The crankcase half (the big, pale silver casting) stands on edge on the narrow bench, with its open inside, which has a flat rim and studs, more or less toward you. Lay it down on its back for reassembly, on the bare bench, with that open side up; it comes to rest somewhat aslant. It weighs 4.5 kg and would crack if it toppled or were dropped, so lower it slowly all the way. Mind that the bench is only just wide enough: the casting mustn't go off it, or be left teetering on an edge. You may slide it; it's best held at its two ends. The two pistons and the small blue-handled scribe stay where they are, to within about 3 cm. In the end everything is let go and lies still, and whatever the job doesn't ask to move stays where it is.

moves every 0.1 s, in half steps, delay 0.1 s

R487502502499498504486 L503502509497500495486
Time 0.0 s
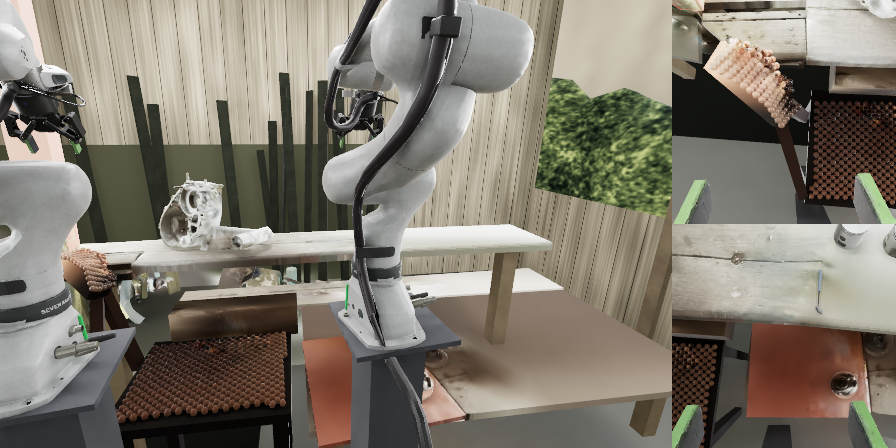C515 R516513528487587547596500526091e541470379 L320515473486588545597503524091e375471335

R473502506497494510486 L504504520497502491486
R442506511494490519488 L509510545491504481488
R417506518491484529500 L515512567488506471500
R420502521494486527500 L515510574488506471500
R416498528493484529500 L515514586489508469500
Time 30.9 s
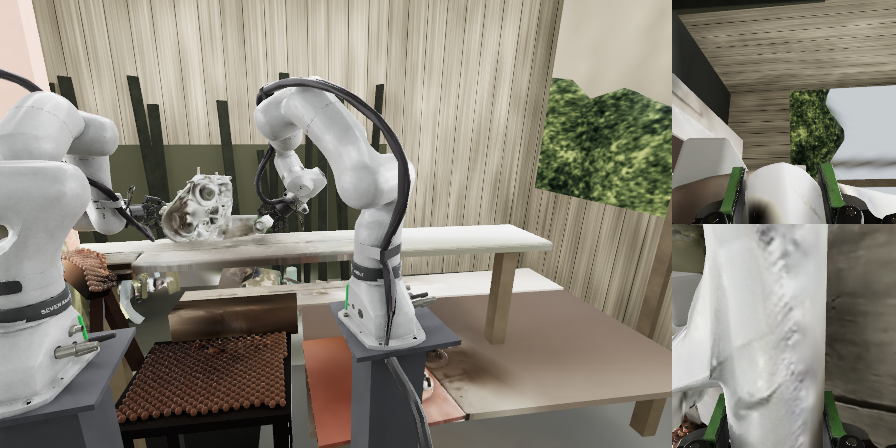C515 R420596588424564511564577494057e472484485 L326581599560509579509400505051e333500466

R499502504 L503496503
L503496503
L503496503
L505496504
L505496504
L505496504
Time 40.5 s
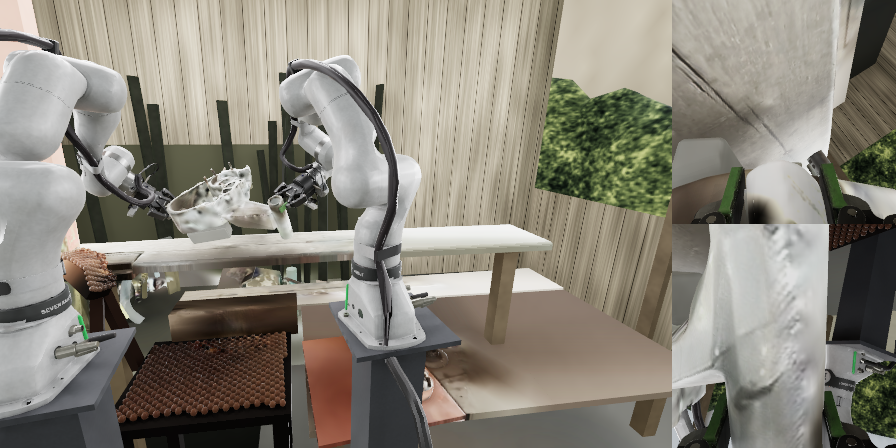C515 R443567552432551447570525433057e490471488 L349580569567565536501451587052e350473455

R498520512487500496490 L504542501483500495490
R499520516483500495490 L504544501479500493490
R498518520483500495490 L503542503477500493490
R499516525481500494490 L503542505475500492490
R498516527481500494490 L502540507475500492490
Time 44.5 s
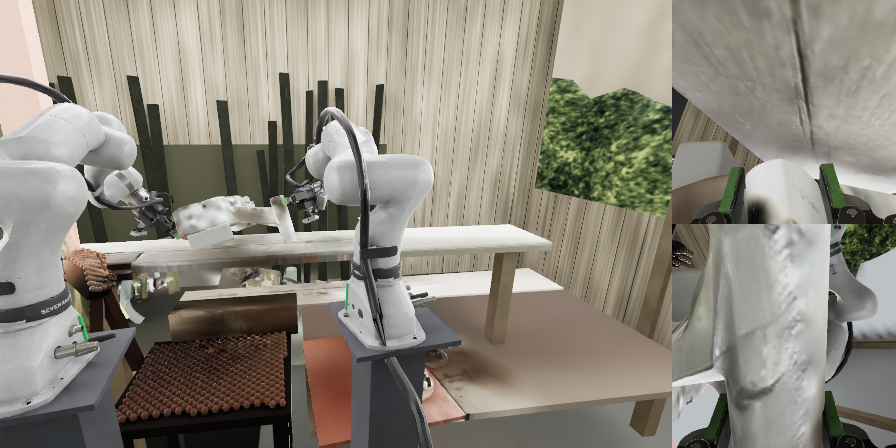C515 R443567565437508422570462440057e504516516 L352600562575565485496526597052e341507471

R493566489487502502490 L493546477483500495490
R492568491488502505490 L490548478483500495490
R492570491488502505490 L490548480485500495490
R492564491489502503490 L490542480485500495490
R492556491491502503490 L489536482485500495490
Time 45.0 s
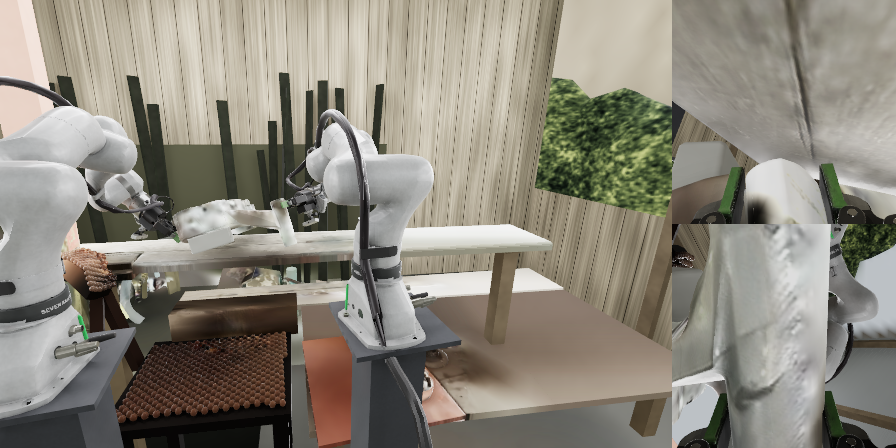C515 R443570565437507422570462440057e504518516 L352604561575565484497527596052e341509471

R492552491491502503490 L491530482485500495490
R492548493491502503490e511546505 L489528482485500495490
R492548491491502503490 L490526480485500495490
R492550491491502503490 L490528480485500495490
R494550492492502504490 L491528481487498496490
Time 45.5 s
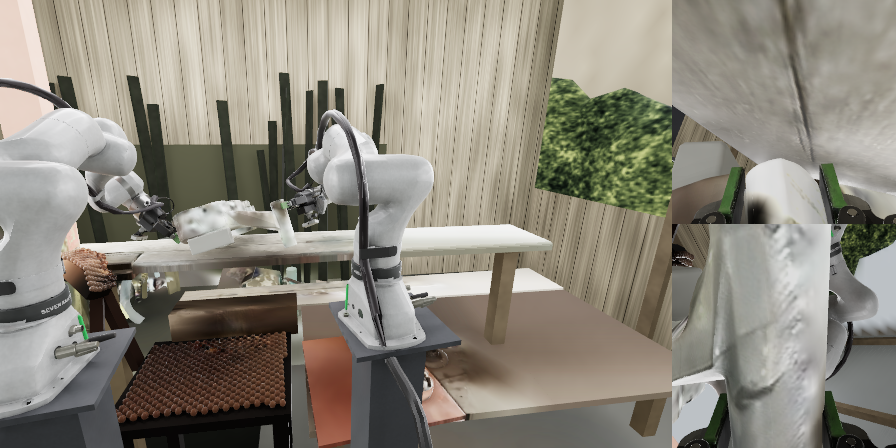C515 R442571565437505422570461441057e505520517 L352605561575564483497529596052e340511471

R497544495 L495522488490498497490
R500532500 L497514495494498498490
R500530500 L499516497496498501490
R498528499 L497518497
R496526499 L497520497
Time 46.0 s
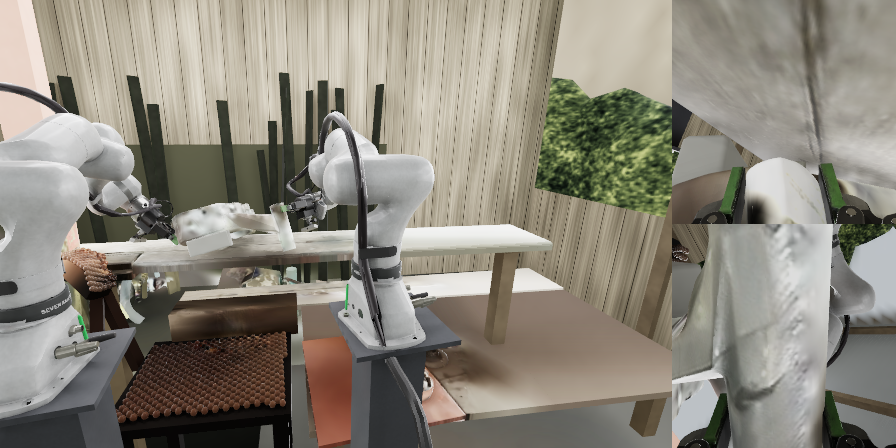C515 R443573564437501422571461442057e506523517 L352605560576561480499532595051e338514471

R496526499 L497520497
R496526499 L497520497
R496526499 L497520497
R496526499 L497520497
R496524499 L497520497
R496524499 L497520497
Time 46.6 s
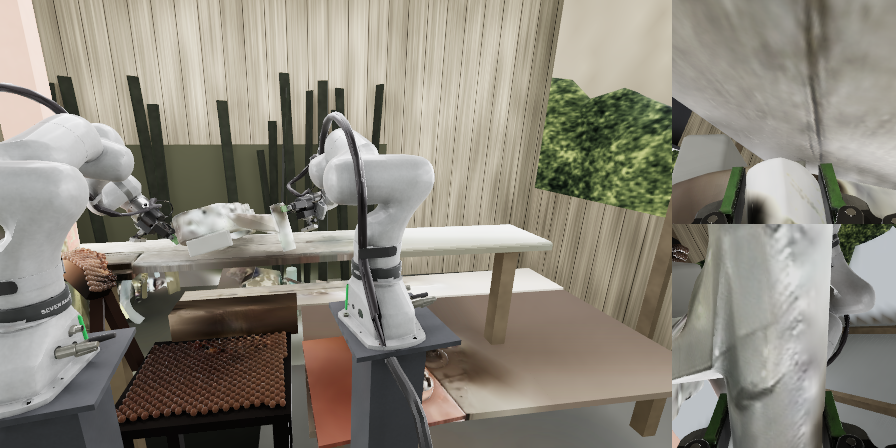C515 R443573564437500422571461442057e506523517 L352605560577561480498533595051e338515471

R496524499 L497520497
R496524499 L497520497
R496524499 L497520497
R498526499 L498524499
R500526500 L500526500
R500526500 L500526500
R500526500 L500526500
R500526500 L500526500
R500526500 L500526500
R500522500502500494520 L500520500501500503526
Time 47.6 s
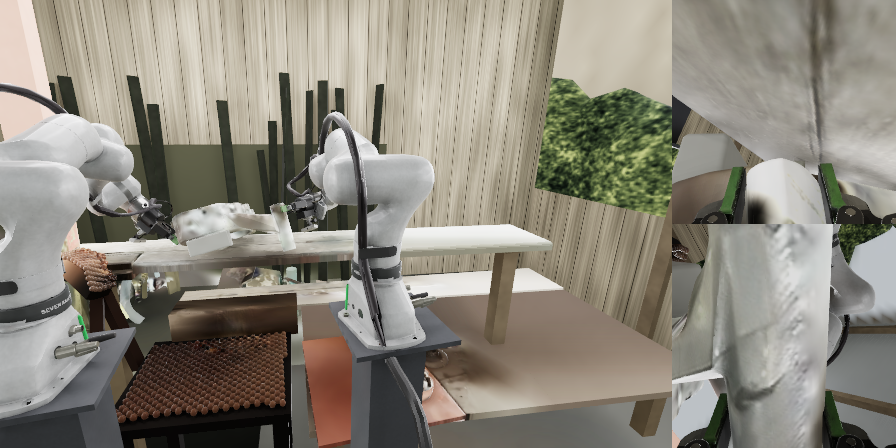C515 R443573564437500422571461442057e506524517 L352605560577561480498533594051e338515471

R500516500502500494520 L500516500501500503526
R500508500502500494520 L500508500501500503526
R502502501502500494513 L501496503501502503519
R507496504502500492500 L496482507503502503510
R510492507504502493500 L491472510505502504500
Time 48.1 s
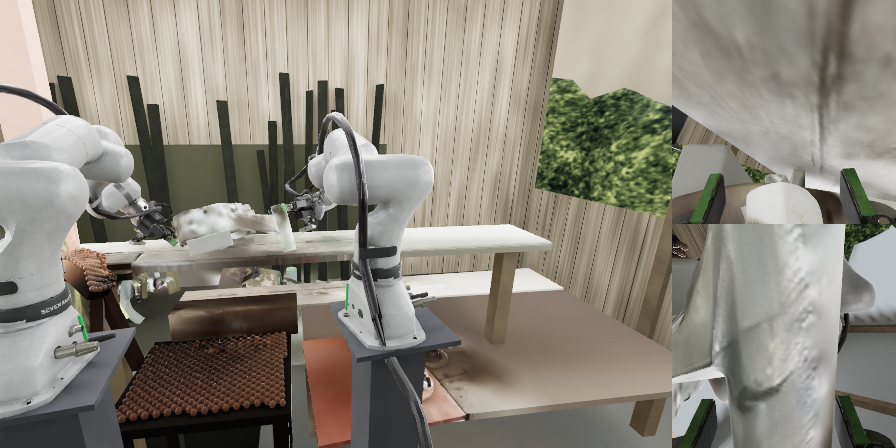C515 R440573564437500422572462442077e506523517 L351607559577561480497535594077e337516471

R508476513509502492500 L474460515508502502500
R507462519513502493500 L461448517510504503500
R504446522519502493500 L448426511516504503500
R503436524525502493500 L442408499520506504500
R512442516529502494500 L445394481524508505500
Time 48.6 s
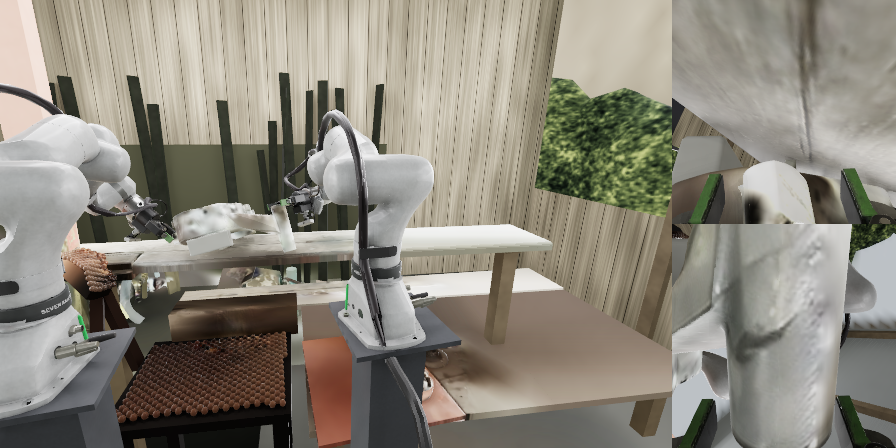C515 R439565567437504423572467440077e505519516 L344602562577562485494531595077e335513470

R521452507533502496500 L453390462526510504500
R526472498527502494500 L469408457524510505500
R536478486526504496500 L486412443524510505500
R543476478526504496500 L501418431525508508500
R543480476522504496500 L510432434521508507500
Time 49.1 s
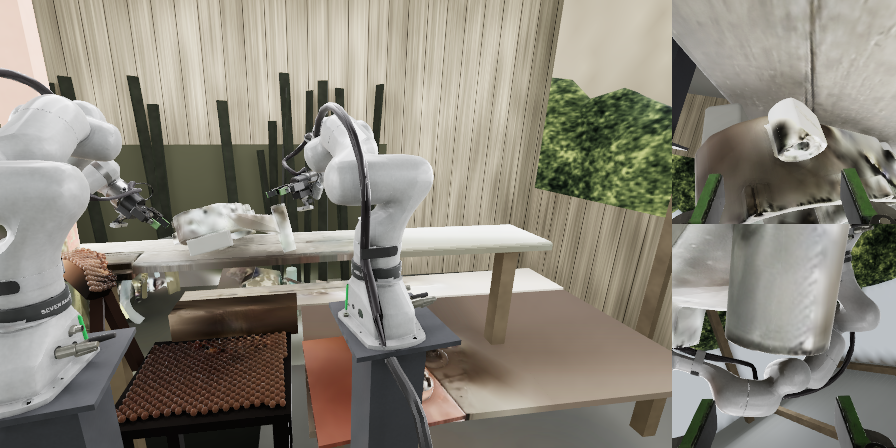C515 R439557568437516424573478435077e502507514 L337587558577564492494520598077e335497465

R552466460522504496500 L516422421523510507500
R563456446524504497500 L519414414525510508500
R567454439523504499500 L515412411526508510500
R566450435523504499500e505354424 L515412411526508510500
R553466445515504498500e509386438 L514434427520508508500
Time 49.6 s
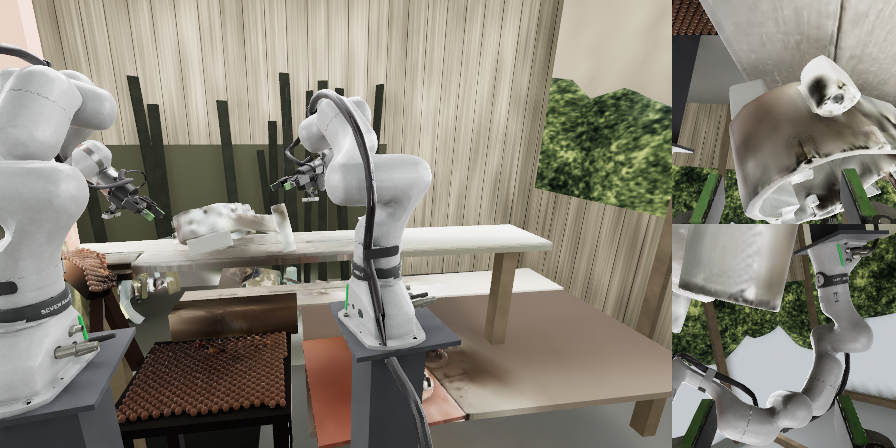C515 R446549563437526427573487432077e500492508 L338575549575566498494509599077e339480458

R539482456509504499500 L514456443515508507500
R528498465 L511478459511508505500
R524510472 L507490471510508507500
R522514477 L505494478510508507500
R523512480 L503492482510510507500
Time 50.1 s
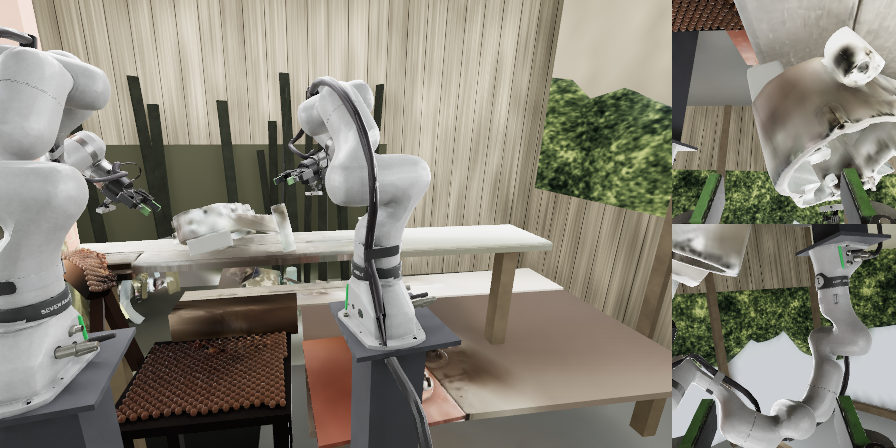C515 R448546560435527429571490431077e500482503 L339571544575566501494506600077e342471451

R520506483 L502486486507508504500
R514500488 L501486490505504504500
R509500492 L497492495
R503500497
hold
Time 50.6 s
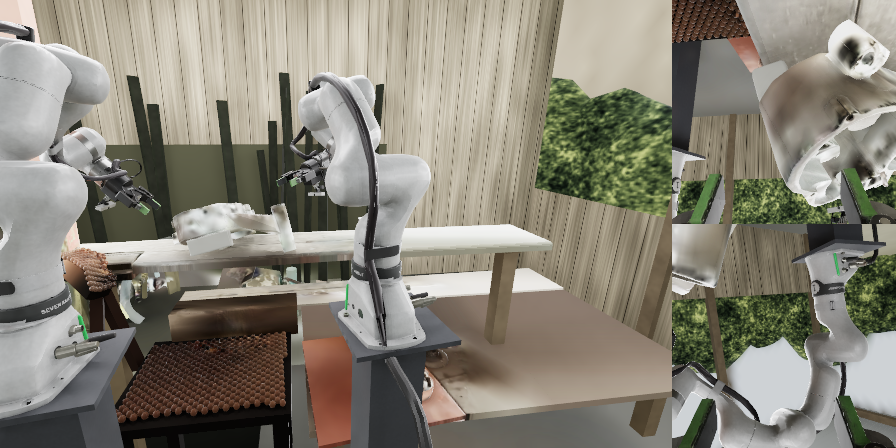C515 R451546558435529429571490431077e501480501 L339568542573568501497502600077e343468449

R499504502 L499506502
R499504504 L501504504
R501504504 L501504504
R501504504 L500502506
R501504504 L498502506
R501504504 L498502506
R501504504 L498502506
R501502504 L498502506
R501502504 L498502506
R501502504 L498502506
R501502504 L498502506
R501502504 L499502504
hold
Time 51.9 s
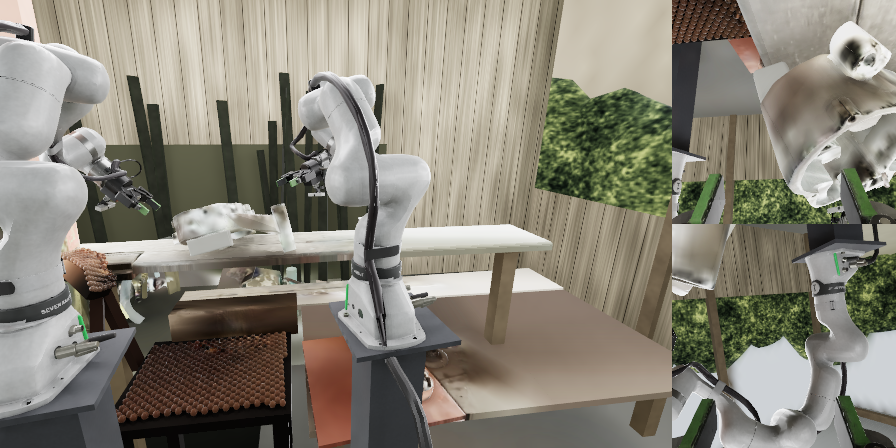C515 R450547558436529429571490431077e501480501 L339569542573568501497502600077e343468449

hold
hold
R502496501
R502496501
R503496499
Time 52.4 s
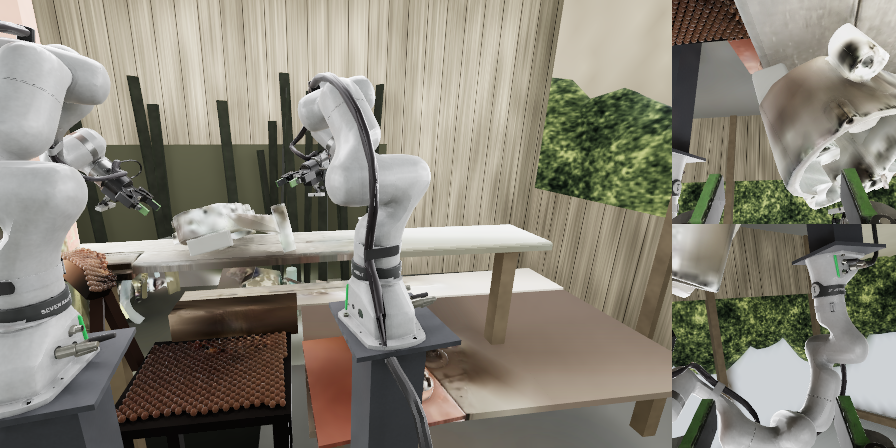C515 R450547558436530429571490431077e501480501 L339569542573568501497502600077e343468449

done
